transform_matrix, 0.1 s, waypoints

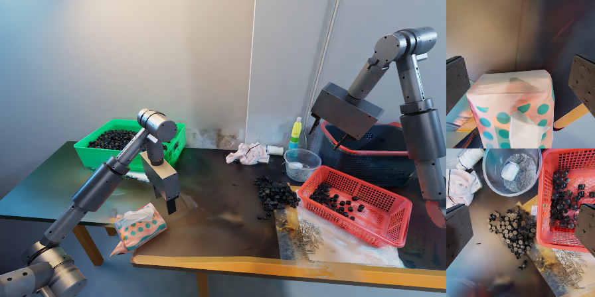R 652 -322 266, 38 3 -92, -63 -72 -29, 78. L 559 185 80, 0 1 -100, -77 -64 0, 77. Base. Camera 80 0 606, 83 0 -55, 0 -100 0
right matrix: 0.676 -0.629 0.384 0.652 -0.690 -0.723 0.032 -0.322 0.258 -0.287 -0.923 0.266; gripper: 0.078
left matrix: 0.637 -0.771 -0.001 0.559 -0.771 -0.637 0.008 0.185 -0.007 -0.005 -1.000 0.080; gripper: 0.077
base: 0.000 0.000 0.000

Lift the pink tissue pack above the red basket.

right matrix: 0.683 -0.624 0.379 0.652 -0.685 -0.727 0.038 -0.322 0.252 -0.285 -0.925 0.267
left matrix: 0.630 -0.776 -0.001 0.559 -0.776 -0.630 0.008 0.185 -0.007 -0.004 -1.000 0.084; gripper: 0.078
base: 0.000 0.000 0.001
